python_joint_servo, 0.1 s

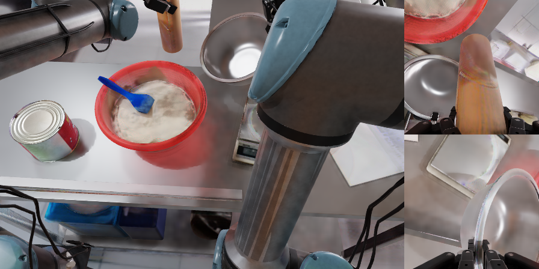R joints 77 -67 75 -94 -76 -31, 660 -246 242, -2 26 -97, -31 92 25, 12. L joints 68 -76 98 -153 -117 28, 649 47 324, 38 -64 -67, 86 50 0, 59. Camera -46 -83 781, 53 3 -85, 5 -100 -1
right.servo_j([1.349, -1.174, 1.316, -1.636, -1.321, -0.546])
right.gripper.move(0.012)
left.servo_j([1.180, -1.330, 1.714, -2.678, -2.041, 0.480])
left.gripper.move(0.059)

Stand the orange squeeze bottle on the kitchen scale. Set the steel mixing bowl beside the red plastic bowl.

right.servo_j([1.352, -1.169, 1.368, -1.691, -1.320, -0.543])
right.gripper.move(0.000)
left.gripper.move(0.019)
